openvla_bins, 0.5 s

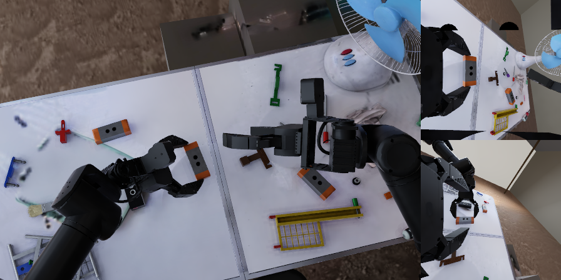R 47 -10 966, -81 -6 59, 59 -14 80, 107. L -40 57 1115, 62 -12 78, 38 91 -17, 96. Camera 1112, 0 -34 -94

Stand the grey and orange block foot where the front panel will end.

128 128 128 128 128 128 253 129 136 136 108 136 134 129
